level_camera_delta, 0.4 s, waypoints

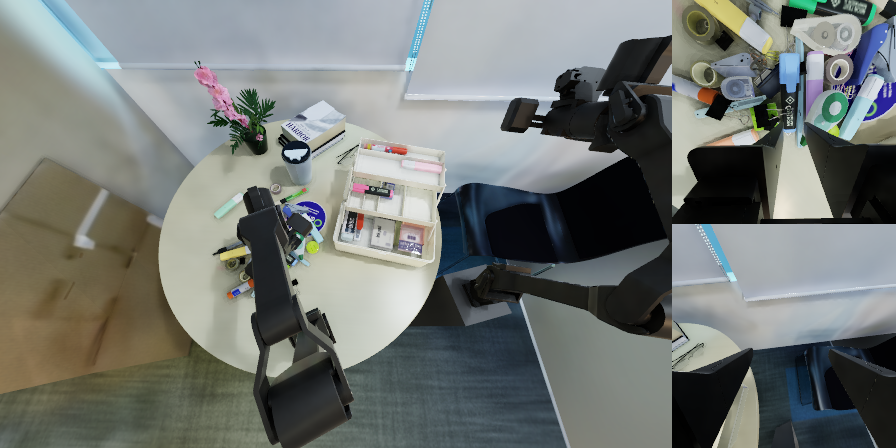R 454 366 433, 10 64 76, 99 2 -15, 86. L -135 587 182, -6 99 12, 59 -6 80, 23. Camera 652, 1 91 42, 100 -1 0

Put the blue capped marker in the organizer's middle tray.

R500500500 L479499517500499505508
